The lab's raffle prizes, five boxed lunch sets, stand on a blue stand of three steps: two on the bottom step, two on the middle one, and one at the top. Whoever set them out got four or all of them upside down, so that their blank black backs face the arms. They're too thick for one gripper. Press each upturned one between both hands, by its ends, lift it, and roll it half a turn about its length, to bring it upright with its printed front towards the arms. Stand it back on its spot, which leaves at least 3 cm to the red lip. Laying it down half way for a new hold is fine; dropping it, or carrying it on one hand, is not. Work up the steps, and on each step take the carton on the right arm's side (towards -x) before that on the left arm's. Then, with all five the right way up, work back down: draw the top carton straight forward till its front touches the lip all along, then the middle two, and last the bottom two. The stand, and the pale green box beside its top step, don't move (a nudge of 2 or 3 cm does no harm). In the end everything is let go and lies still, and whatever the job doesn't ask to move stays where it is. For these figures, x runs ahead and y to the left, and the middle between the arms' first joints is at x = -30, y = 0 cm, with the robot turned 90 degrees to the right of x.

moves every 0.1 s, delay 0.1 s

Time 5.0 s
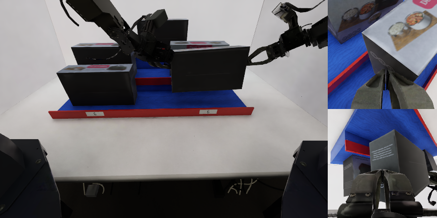C537 R569539366436560547429475434000 L507542368561562549571486431000

R455482479462518529500 L553467455463479464500
R456492480461517528500 L552476457462480465500
R456496482461516528500 L552483457462481467500
R455499482461516528500 L553485458462482467500
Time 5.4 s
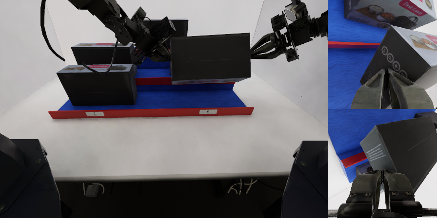C537 R569533365435558549431428495000 L507536366561560552571429500000

R455500482461515528500 L553486458462482467500
R454500483461515528500 L553485458463482466500
R453500482461514528500 L552485458463482466500
R452500483461514528500 L552486458462481466500
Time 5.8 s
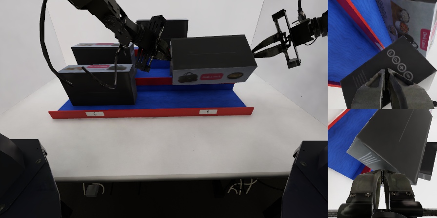C537 R570533365435558550463419545000 L508536366561561552532422554000

R452500483461514528500 L553485459462481466500
R452499483461514528500 L552486458462482466500
R452499484461514528500 L552485459463482467500
R451499484461514528500 L552486458463482467500
